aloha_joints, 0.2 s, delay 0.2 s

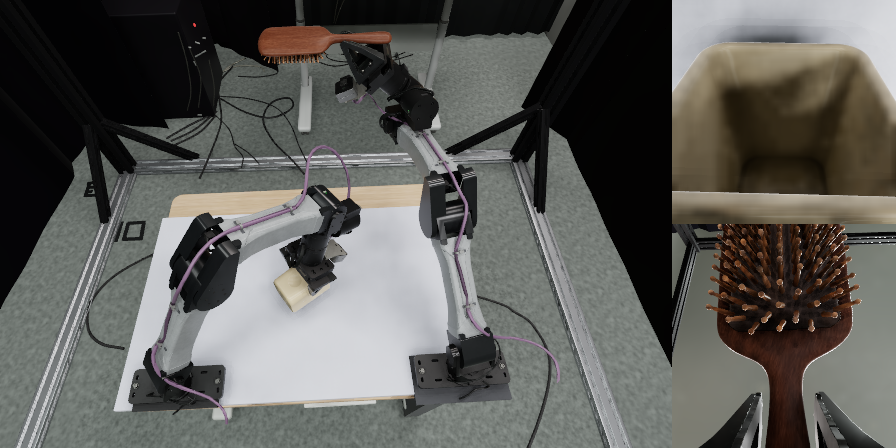R joints 11 145 135 85 -47 -109, 504 -86 487, 3 75 66, -100 3 1, 26. L joints -53 126 103 -85 0 1, 211 32 82, -18 25 -95, -81 -58 0, 80. Camera -141 -41 887, 53 -1 -85, -5 -100 -1
[-0.930, 2.201, 1.806, -1.492, -0.003, 0.022, 0.89, 0.189, 2.532, 2.358, 1.488, -0.820, -1.901, 0.29]

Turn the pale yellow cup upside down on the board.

[-0.920, 2.220, 1.749, -1.476, -0.005, 0.003, 0.74, 0.189, 2.532, 2.358, 1.488, -0.820, -1.901, 0.00]
